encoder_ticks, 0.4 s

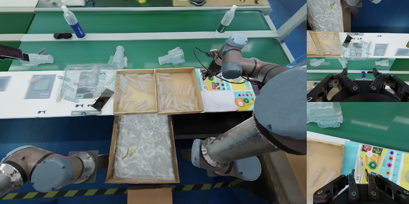R joints 74 -78 119 -132 -90 153, 505 -391 54, 1 0 -100, 19 -98 0, 37. L joints 72 -126 111 -102 -81 -16, 374 442 423, 48 0 -88, 0 100 0, 88. Camera 77 0 755, 36 -3 -93, -4 -100 2
2888,1165,3403,542,1028,3794,37,2863,614,3309,891,1122,1867,88

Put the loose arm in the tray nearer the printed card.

2892,1177,3392,545,1028,3798,37,2863,614,3309,891,1122,1867,88
